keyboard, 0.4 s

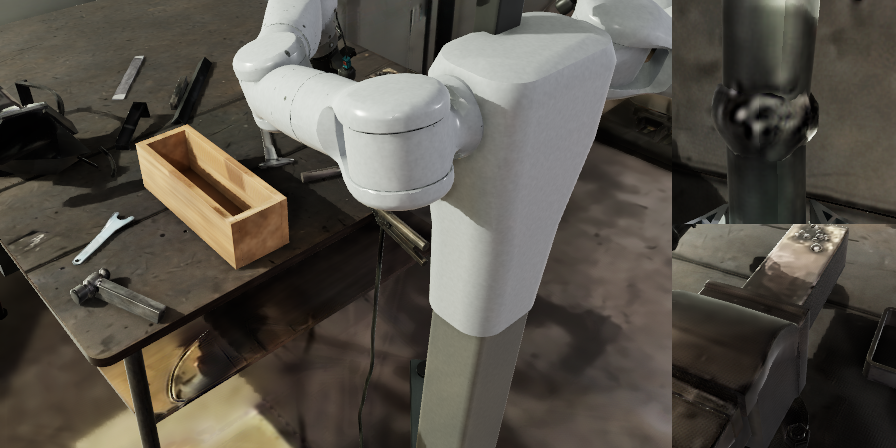R 350 567 1218, -73 58 35, 44 1 90, 81. L 2 685 1255, 25 93 26, -65 36 -67, 26. Camera 1107, 0 62 79, 100 0 0

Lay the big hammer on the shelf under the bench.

L> a51 r22 s27 i2 q7 l5 x26
